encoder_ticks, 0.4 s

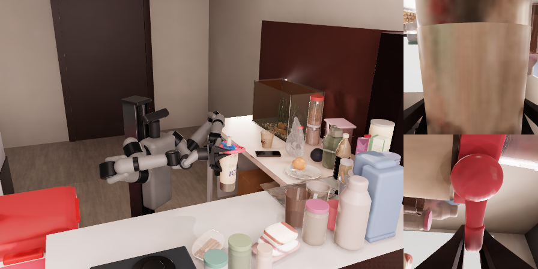R joints 40 120 91 -127 26 9 -3, 549 -96 274, 82 57 8, -16 9 98, 14. L joints 39 136 95 -135 -39 -3 -30, 514 -29 162, 82 -53 -23, 54 84 -1, 79. Torso joints 408. Base. Camera 1277 -1333 878, -54 77 -34, 82 57 0
2503,3410,3084,600,2347,2146,2009,14,2494,3595,3133,509,1599,2012,1712,79,408,0,0,2048

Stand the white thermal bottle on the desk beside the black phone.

2500,3409,3086,598,2350,2150,2005,39,2495,3596,3138,512,1596,2010,1710,38,408,0,0,2048
